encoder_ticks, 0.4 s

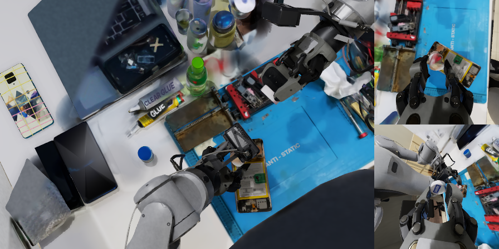R joints -13 -18 11 -93 55 -41 79, 332 -192 235, -24 92 -32, 63 -10 -77, 36. L joints 77 -81 -47 -108 71 -36 -58, 277 -111 40, 12 -73 -67, -99 -15 -1, 35. Camera 214 47 953, 19 -11 -98, -49 -87 0
1898,1844,2174,993,2679,1577,2943,36,2921,1128,1512,814,2854,1638,1387,35

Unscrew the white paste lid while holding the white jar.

1898,1844,2174,993,2679,1577,2943,0,2846,1087,1553,833,2804,1665,1242,0
